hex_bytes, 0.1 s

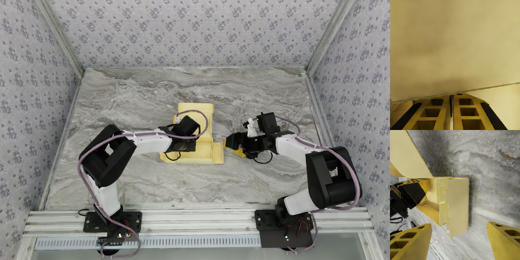R 145 882 448, -71 68 19, 69 72 -4, 65. L -30 927 492, 21 88 43, 98 -18 -11, 0. Camera 942, 0 86 52, 100 0 0

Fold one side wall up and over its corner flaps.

8047F980380080080049D800800800800800800FE8
